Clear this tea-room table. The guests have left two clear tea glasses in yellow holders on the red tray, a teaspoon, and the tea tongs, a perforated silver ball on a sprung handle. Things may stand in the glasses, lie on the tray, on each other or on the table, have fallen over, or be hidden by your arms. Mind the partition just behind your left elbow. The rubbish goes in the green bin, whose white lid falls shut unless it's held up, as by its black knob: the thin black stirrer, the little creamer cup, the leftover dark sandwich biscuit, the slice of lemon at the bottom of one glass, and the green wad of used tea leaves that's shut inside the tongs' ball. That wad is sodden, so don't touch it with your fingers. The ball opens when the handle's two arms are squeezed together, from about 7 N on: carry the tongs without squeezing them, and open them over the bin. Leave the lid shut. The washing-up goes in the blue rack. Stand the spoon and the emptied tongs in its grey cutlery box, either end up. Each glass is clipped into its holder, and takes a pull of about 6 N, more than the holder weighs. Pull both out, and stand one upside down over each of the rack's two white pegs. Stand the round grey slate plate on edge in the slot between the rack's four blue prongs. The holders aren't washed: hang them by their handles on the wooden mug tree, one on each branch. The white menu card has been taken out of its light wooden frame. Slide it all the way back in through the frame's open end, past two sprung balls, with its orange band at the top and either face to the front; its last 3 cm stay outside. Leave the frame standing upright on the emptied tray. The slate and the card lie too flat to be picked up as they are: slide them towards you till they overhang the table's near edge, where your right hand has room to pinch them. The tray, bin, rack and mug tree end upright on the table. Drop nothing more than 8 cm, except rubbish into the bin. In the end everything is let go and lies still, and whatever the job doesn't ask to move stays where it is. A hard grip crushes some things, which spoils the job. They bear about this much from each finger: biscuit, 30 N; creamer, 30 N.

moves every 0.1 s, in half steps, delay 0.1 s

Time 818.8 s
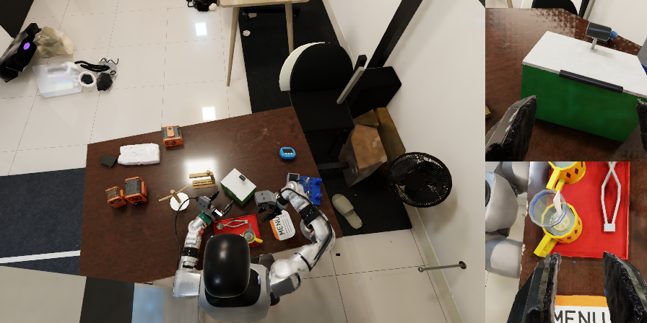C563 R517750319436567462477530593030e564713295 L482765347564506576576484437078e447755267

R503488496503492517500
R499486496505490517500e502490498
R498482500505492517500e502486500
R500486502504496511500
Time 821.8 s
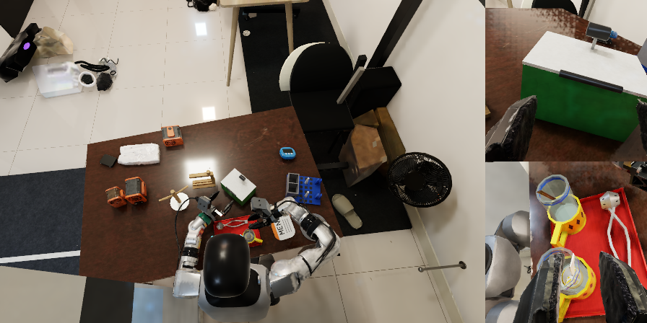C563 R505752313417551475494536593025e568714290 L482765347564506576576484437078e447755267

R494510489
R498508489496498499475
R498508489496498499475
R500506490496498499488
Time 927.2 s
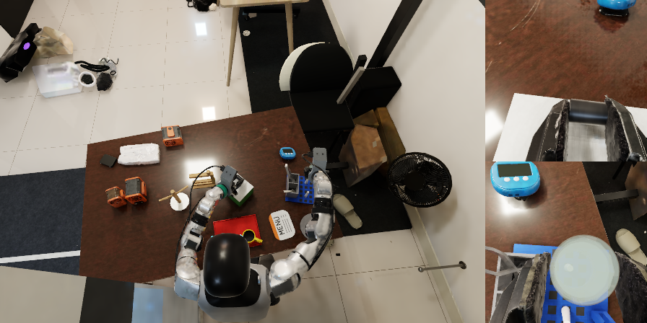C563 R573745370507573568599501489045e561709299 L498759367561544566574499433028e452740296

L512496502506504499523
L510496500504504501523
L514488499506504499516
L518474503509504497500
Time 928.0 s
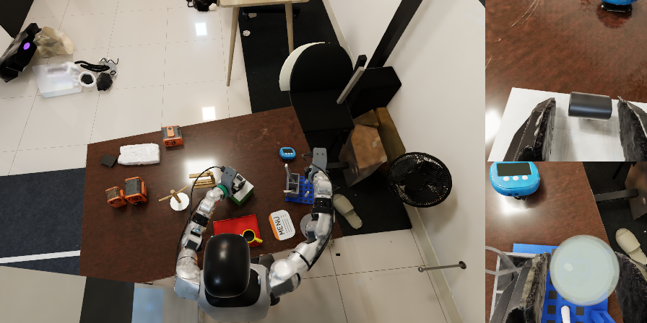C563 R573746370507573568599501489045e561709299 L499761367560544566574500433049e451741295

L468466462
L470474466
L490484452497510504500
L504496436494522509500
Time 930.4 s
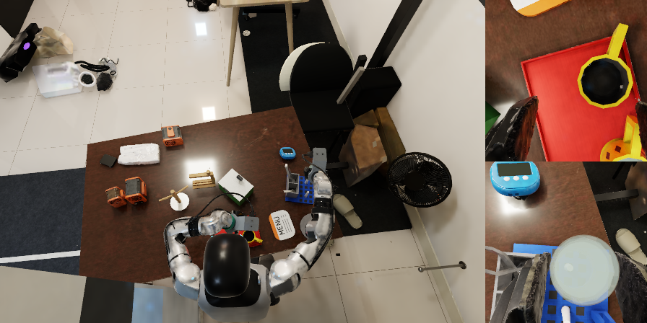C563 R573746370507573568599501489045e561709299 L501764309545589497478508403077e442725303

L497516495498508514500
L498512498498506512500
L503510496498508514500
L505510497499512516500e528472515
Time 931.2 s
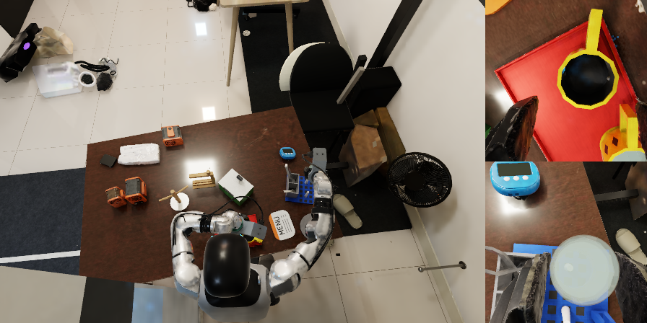C563 R573746370507573568599501489045e561709299 L501767307529595491463503407077e449719307

hold
L501498504
L501498504
L502498502
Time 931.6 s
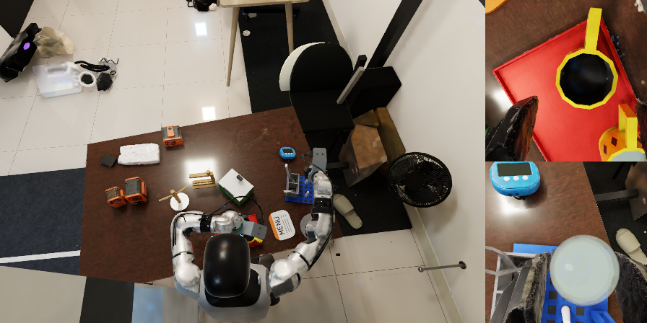C563 R573746370507573568599501489045e561709299 L501767307529595491463502407077e449719307

L504498503
hold
hold
hold
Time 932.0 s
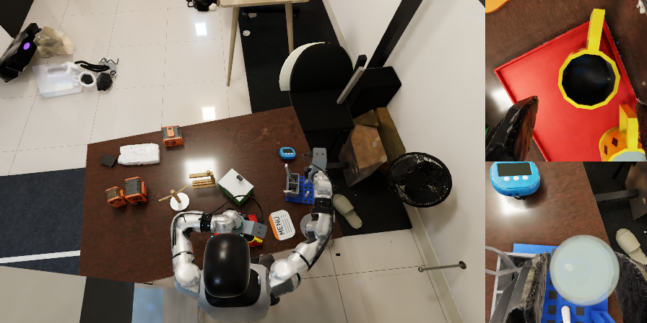C563 R573746370507573568599501489045e561709299 L501767307529595491464502407077e450719307

hold
R500524498500508500490 L505514497
R501548496500514500490 L511530496
R496560499502512502490 L513542496
R495556505504506503490 L512546500
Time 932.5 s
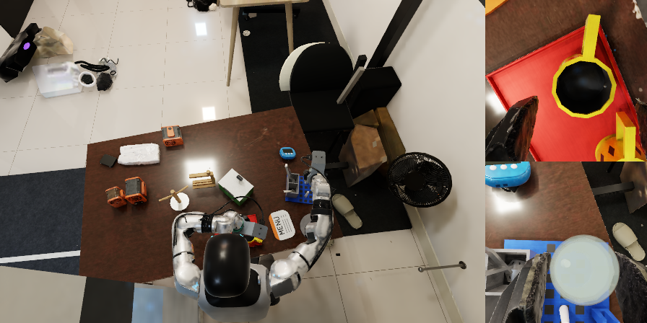C563 R573754369512574566599500483045e561713298 L503771305530595488464500407077e451722306

R499550506 L511544504
R506550503 L512540502
R510542500 L508530503
R510534500 L504522503
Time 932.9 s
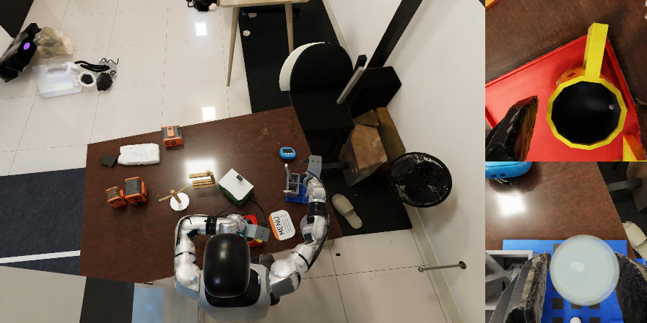C563 R572762370510573568598502483045e559717298 L505777305530595489464500407077e453725305

R510522500 L502512502
R509516497 L500506502
R509508497 L500502502502502502465
R506504499 L498502502502502502465
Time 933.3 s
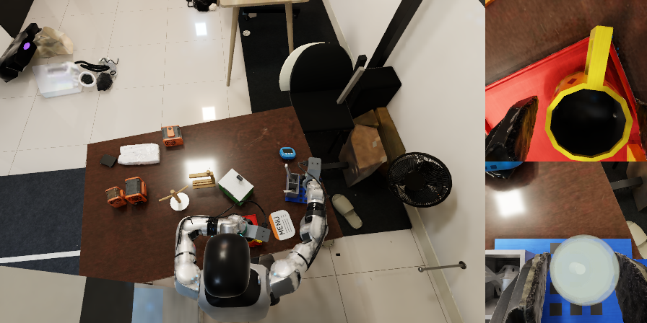C563 R572765370511573568598502482045e558719299 L505779305529595489465500406071e453726305

R505504497 L498502502502502502477
R504502499 L498502502502502500489
L500502500502502500489
R504500499 L500502500502502500489
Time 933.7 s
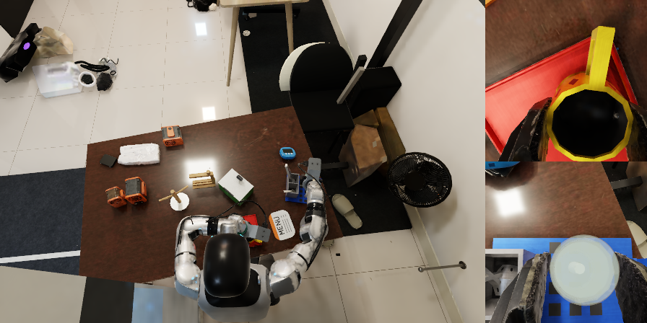C563 R573765370511573568598502482045e558719299 L506779305529595489464501407053e453726305

R502500498500500498514
R502498498500500498514
R500498500500500500511
hold
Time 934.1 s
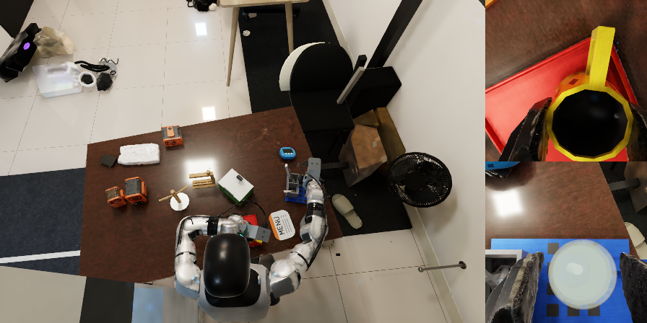C563 R573765370512572568598500483057e558719299 L506779305529595490464501407053e453726305

R500504498
hold
hold
R497484493
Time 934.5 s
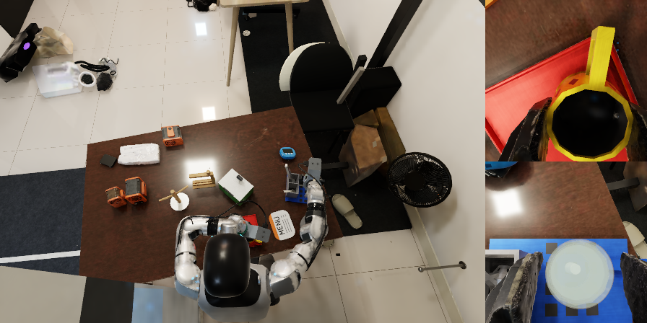C563 R573765370512572568598501482057e559719298 L506779305529595490464501407053e453726305

R497466485
R491450482 L498482500
R487448483 L498462500
R488464490 L500456498
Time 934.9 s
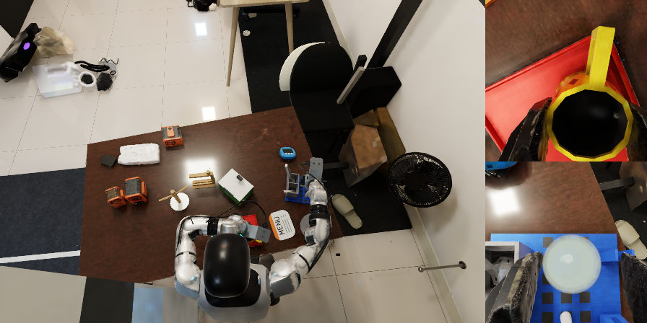C563 R574760367513573567598499482057e562718296 L505778306528595491463502407053e454725305

R491482496 L502462498
R496496499 L500474498
L502476500
R500496500 L502476500
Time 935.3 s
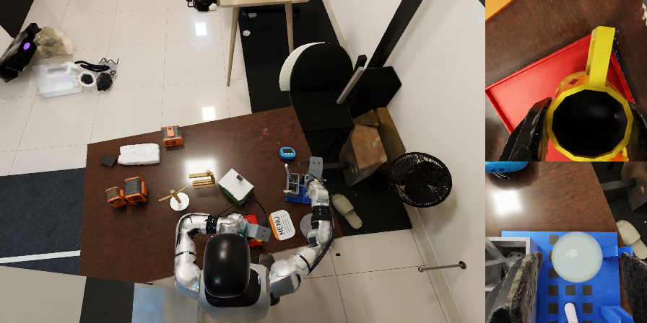C563 R572757366512573567598500483057e563717294 L505773306528596491463502407053e454723306

R502496500 L502476500
L502480500
L502486500
L502490500
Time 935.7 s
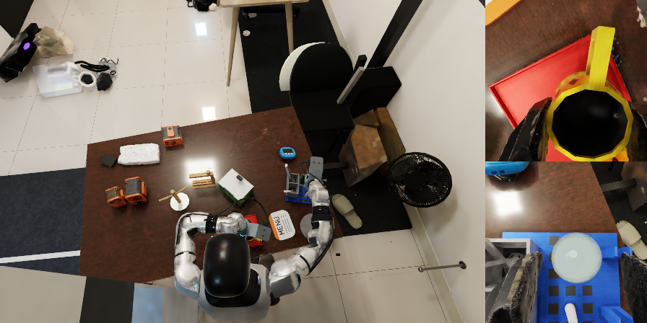C563 R572757366512573568598500482057e564717294 L505770306528595491463502407053e454721307

L502492500
L502492500
L502496500
hold
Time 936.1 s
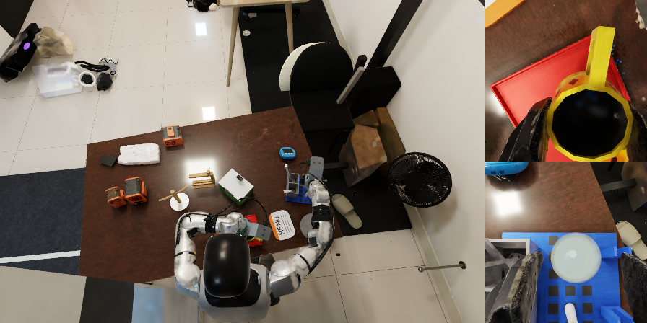C563 R573757366512573568598500482057e564717294 L505769306529595490464502407053e454721307

hold
hold
R480494478502488502500 L491492517501488494490
R459488456505476507500 L479488535502476490490
R447480454507472507500 L477486538502474488490
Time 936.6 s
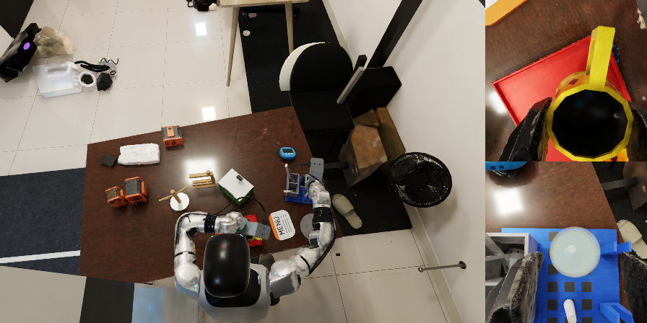C563 R572758362509573567599501486057e566717290 L503768308532595492470502405053e451721306

R432472459512468512500 L481486537504474487490
R431470455512466512500 L481484539505472485490
R440470459512468512500 L481486537504474487490
R436466460514468513500 L478484541504474487490
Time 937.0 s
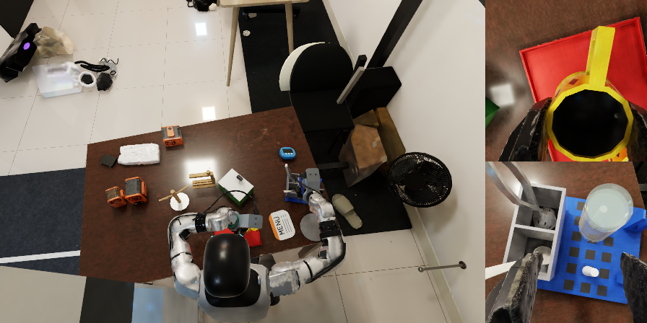C563 R564756353495572570600506502057e572717280 L500766314538592499484506401053e445723304

R437470454512468514500 L478482541503472484490
R443470457512470512500 L479484539503474484490
R438468458514468513500 L481482539505474485490
R439470454514468513500 L478482545505472485490
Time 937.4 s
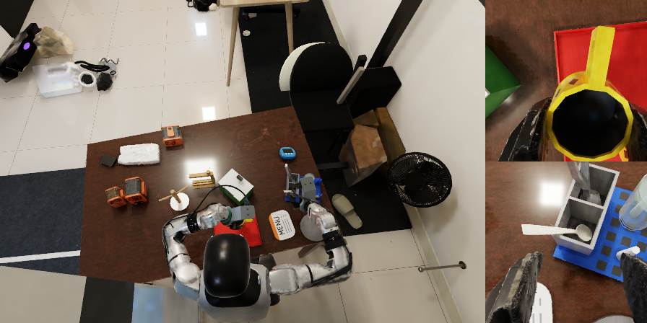C563 R554753343475568569597513522057e575713271 L495764321546589508503508400053e439724301

R444472459512470510500 L478484541504472487490e476498487
R442472463516470511500 L478484543505472485490e476498487
R438478458516468511500 L476484540503472484490
R446484460515472509500 L481484539503474484490
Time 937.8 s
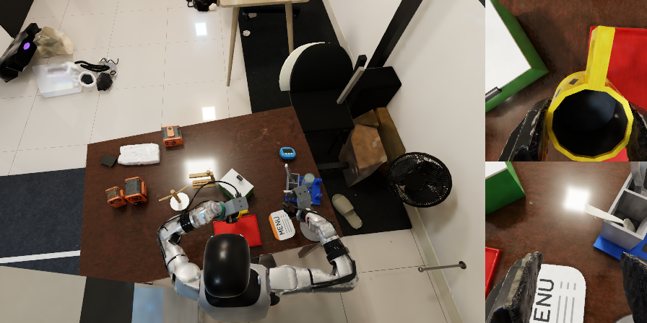C563 R544751333458562566590518540057e576711264 L491761328550584519521509403053e435725299

R444486461517472507521 L479484539504472487490
R441496457517470507521 L477484538505470485490
R445502457513472506512 L475486536504472487490
R444506459513472506500 L473488536506470489490
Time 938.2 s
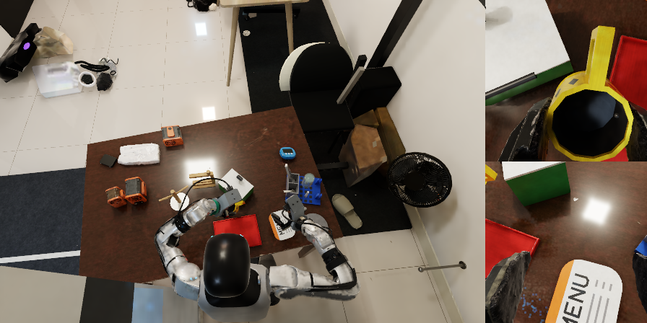C563 R534751326443555562580519556077e576713259 L488759334553580529538508408053e433727297

R439516456513472506500 L473488536506470489490
R440524452511472506500 L474490532506472489490
R438530452511472504500 L476490530506472489490
R436534452511472504500 L479490527506472489490
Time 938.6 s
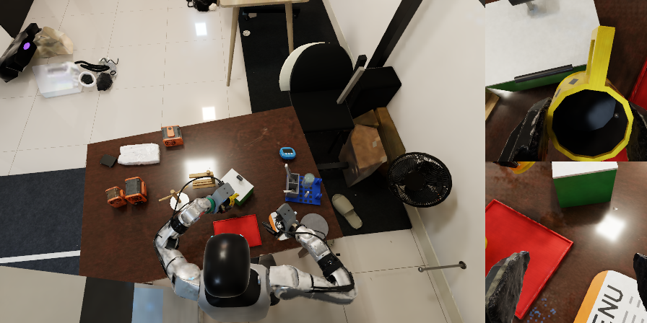C563 R524753319432548556569517570077e575718256 L483758340552575541553509416053e432730294

R432536451511472504500 L479490527506472487490e494512487
R430538451513472504500 L477492524506472489490e492510486
R428542450513472506500 L478494522506472489490
R426544450513472506500 L482494521506472487490
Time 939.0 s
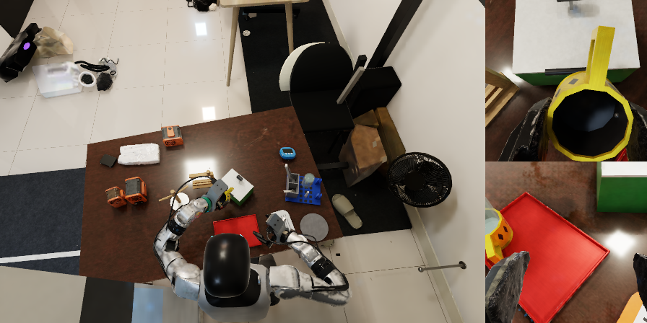C563 R513758313422540548557512581077e573725255 L479757344548571552567508427053e432733292

R450536462506480503500 L487494514506482491490
R450536460506480501500 L486494512505482493490
R442538459508478503500 L483496513507480493490
R429544453511474506500 L481498515508474491490
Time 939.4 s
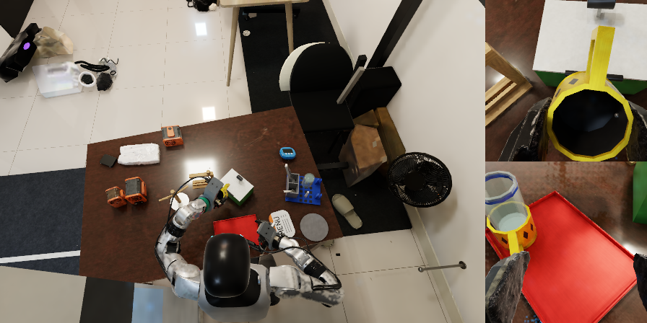C563 R504764308416536541547508588077e569732255 L477756347544567560577506436053e433736290

R448536460508480503500 L488496510505482495490
R447536458508478503500 L488496508507482495490e498508489
R439536454509476506500 L484500507507480495490e496510487
R426540448511472508500 L484500509508476491490
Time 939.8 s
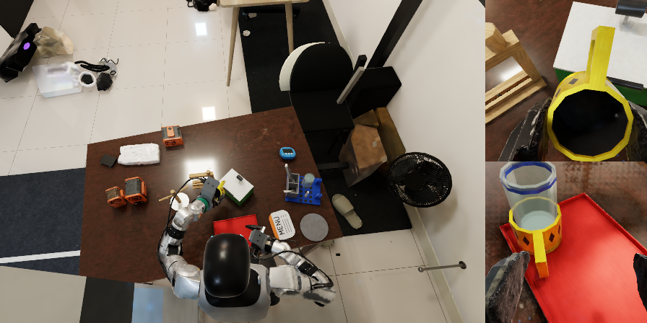C563 R495769304411531533536502593077e564738256 L473756349537563568585506448053e434739288

R447532456505478505500 L495498505505484493490
R469518468502486502500 L486496508510476492490
R486506477498494502500 L480500509512468492490
R487500481 L474502508514460488490
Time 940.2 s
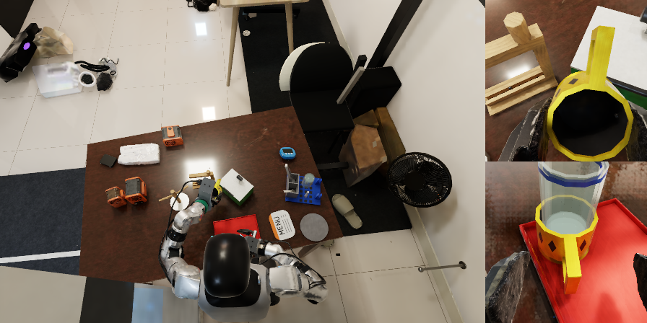C563 R490774300409530527528499596077e561742257 L471757350530559575592503461053e436743285

R487498483 L470498509516456491490
R487498483 L466498508518456493490
R490498488 L468498508518456493490
R493498493 L466500506518456493490
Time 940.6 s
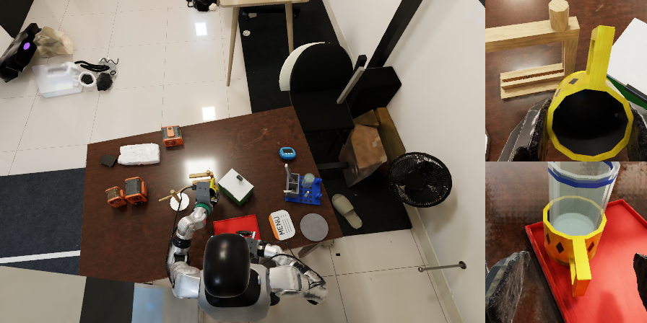C563 R489774299408529526527500596077e560742257 L466758352512552585599499487053e441749280

R497498495 L471500505518456493490
L471500505517456495490
L475500504515458495490
L475504504515458495490
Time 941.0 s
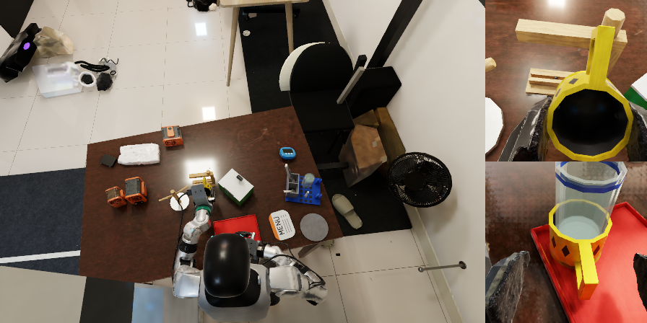C563 R488773298408529525527500596077e560742257 L459759353490544589599494514053e446753276

L477504502513460494490
L488502500511474496490
L492502499511478498490
L494502499511478498490
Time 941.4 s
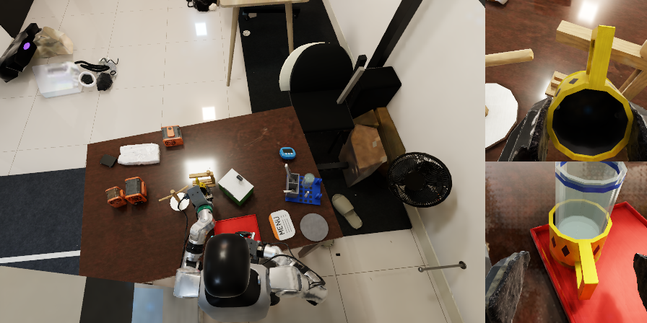C563 R488773298408529525527500596077e560742257 L455760354474540588594489533053e451754274

L496504499511476496490
L498502500509478497490
L496500499511478498490
L496498499511476498490
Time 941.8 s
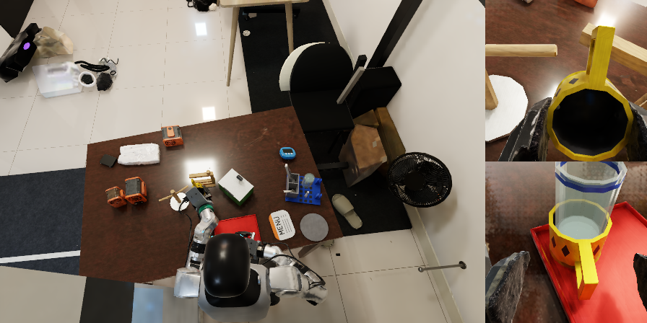C563 R488773298408529525527500596077e560742257 L451761355459538583586484549053e455755274

L502496500510484500490
L508492501508494501490
L514490501
L518490501504504503490
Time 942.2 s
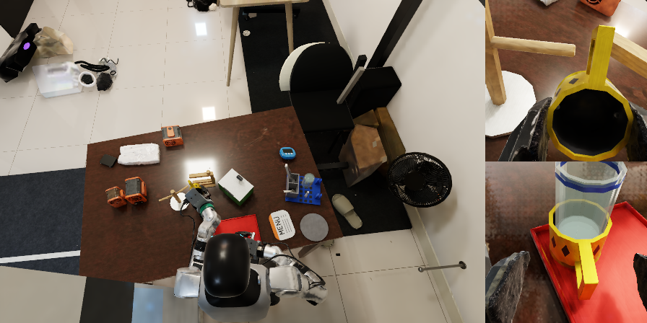C563 R488773298408529525527500596077e560742257 L449762355452536580581482556053e458755275

L518490501504504503490
L518490501504506503490
L516492501
L510494500
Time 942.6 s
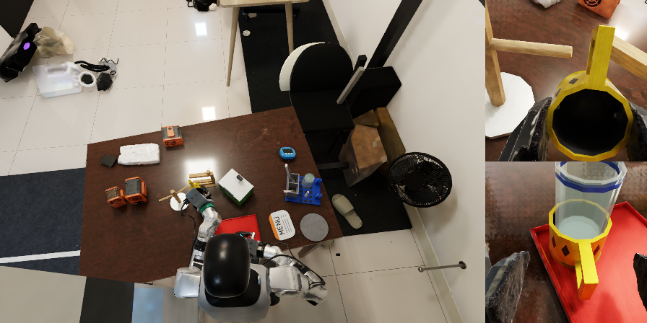C563 R488773298408529525527500596077e560742257 L450761355453534581582482555053e458755275

L504498499
hold
hold
hold
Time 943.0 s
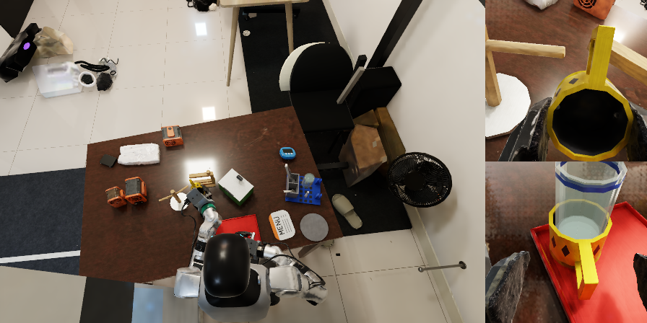C563 R488773298408529525527500596077e560743257 L451760355454534582582481554053e457755274

R487504504 L487506502
R472510509500498498500 L475510504502502498490
R463514512 L468514496
R463520512 L461514489
R468520508 L466510486
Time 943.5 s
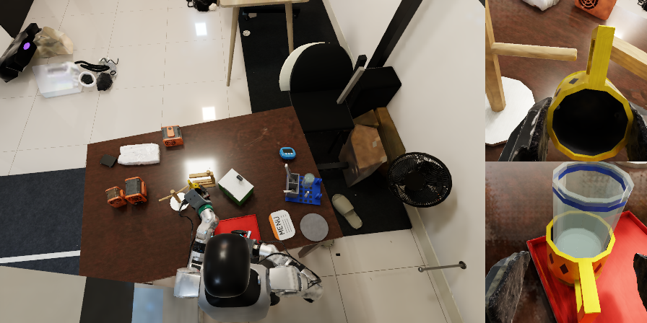C563 R483774300407528525526500597077e556745259 L447763354455533583583482553053e455755272

R470518509 L464504485
R479516504 L466506484
R485512503 L466506486
R494508501 L477508492
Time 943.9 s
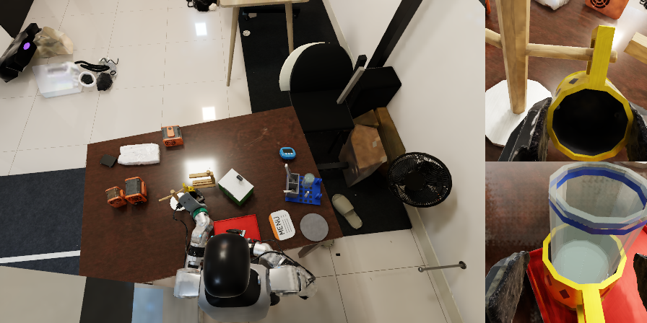C563 R479776301408529525526500597077e553748261 L442764351455533583583482552053e452756269

R495504503 L485508495
R498502502500498498467 L492506499
R498502502500498498467 L492506499
R498500502500498500479 L494504499
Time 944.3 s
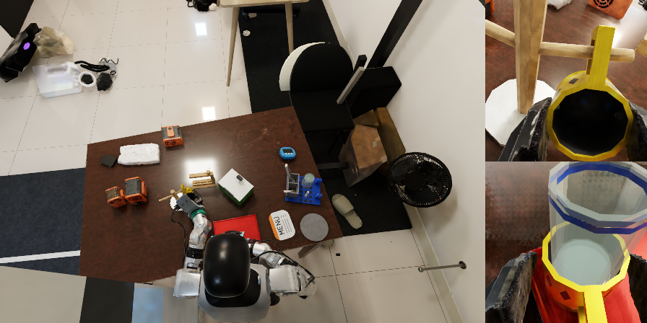C563 R478777301408530524526501597053e553748261 L441765351455533583583481552053e452756268

R498498502502498500491 L494502499
R500500502502498500491 L494502499
R500500502500500500491 L494502499
L496502499500498500521
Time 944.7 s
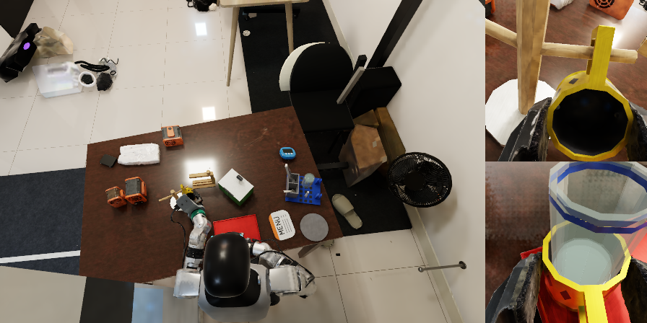C563 R478777301408530524525500597053e553748262 L441765351455533583583480553053e452756268

L498502500500500502521
L498502500500500502516
hold
hold
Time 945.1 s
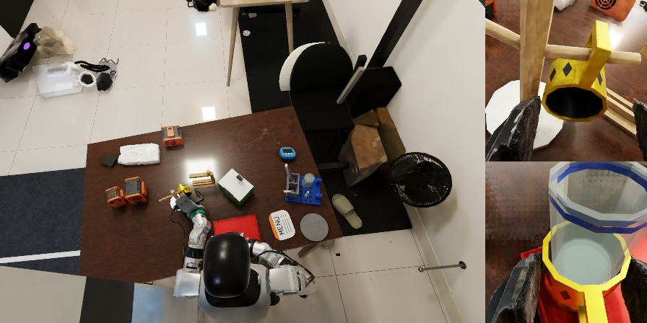C563 R478777301408530524525500597053e553748262 L440765351455533583583480553073e451756268

hold
hold
L512494480
L521486461
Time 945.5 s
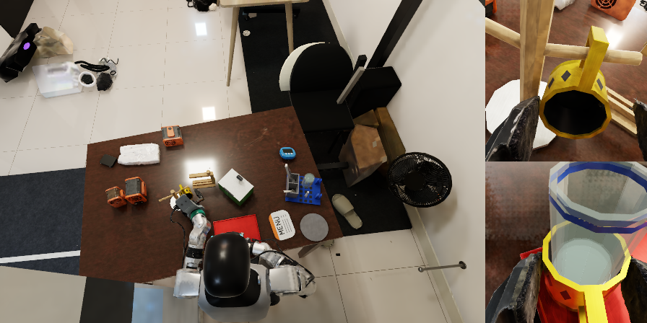C563 R478777301408530524525500597053e553748262 L440765350455533583582480553073e452756266

R507482507 L530476448
R514466513 L532472449
R529462530502498502490 L546470470498516502493
R535460541503498507490 L563468489495532503493
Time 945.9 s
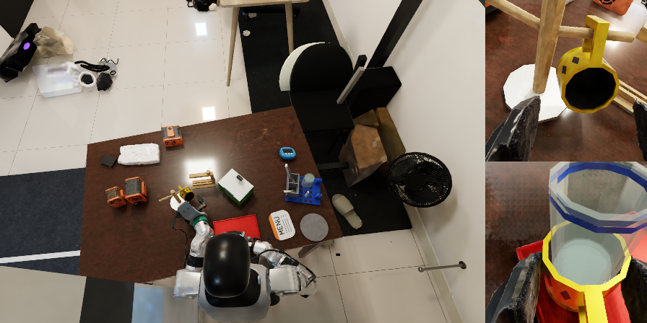C563 R481775303409533524525500597053e555747263 L445762342456533583583481552071e452756262

R545472555503498507490 L575470501491544503495
R554480561503498507490 L579476502489548502500
R538486546501500506490 L555484500492532501500
R537490543503500507490 L555486500492532501500
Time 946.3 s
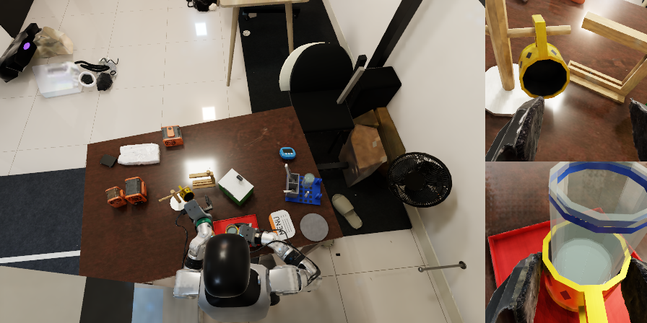C563 R488773310408533522524500597053e558744267 L455757342474536590593484534067e450756263

R537490543503498507490 L561484499492536501500
R540500548 L573478501489546502500
R533506541 L574480497489546502500
R523512529 L570482494489546504500
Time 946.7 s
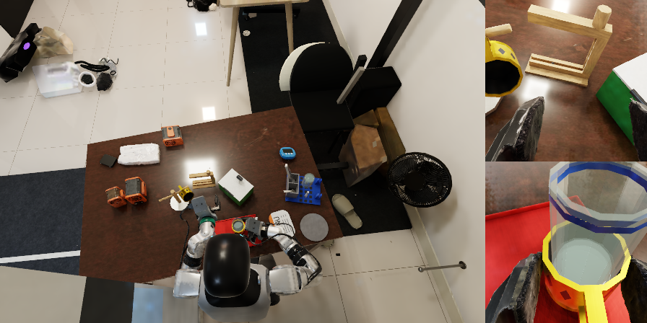C563 R494775317408532521522501597053e558744270 L468753342498540591599486509067e449755269

R518514524503502505490 L567486492489546504500
R511506518505502505490 L561488489489548506500
R508500514 L555492486489548506500
R508498510 L548500480488546508500
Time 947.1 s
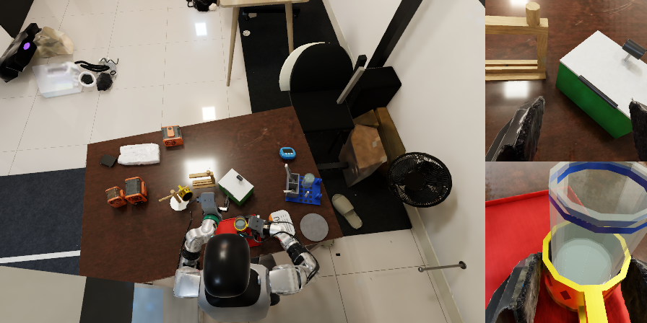C563 R495777318407529520521500598053e556744272 L479750341522545587598489481067e448753276

R508498510 L545502478488546508500
R508498510 L541504475490546510500
R508498510 L538504472490546510500e452468528
R509498508 L530508467490546510500e443464520
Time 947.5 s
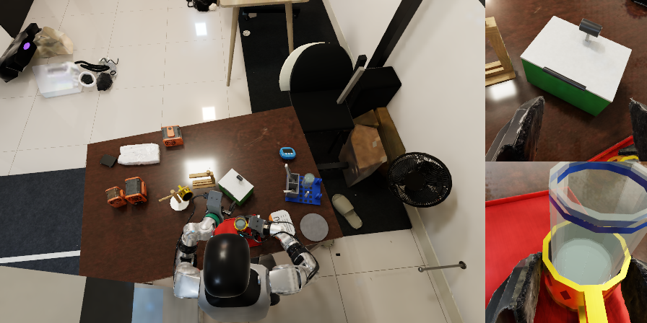C563 R495777319407529521522500598053e556745272 L485750337540551576590494457067e444749281

R505498507 L531510463490548508500
R503498505 L530512459491548506500
L520514459494546511500
L509518459496544513500e453462504
